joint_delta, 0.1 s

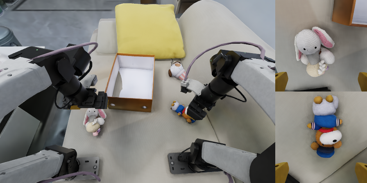R joints -14 69 50 -69 -6 -62, 187 -256 105, 7 10 -99, 74 -67 -2, 84. L joints -18 68 54 -69 4 -13, 191 158 131, 10 -10 -99, -8 -99 9, 87. Camera -52 -1 559, 58 -4 -82, -5 -100 1

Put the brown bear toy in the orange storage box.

R500500500500500500501 L516518500511444486501
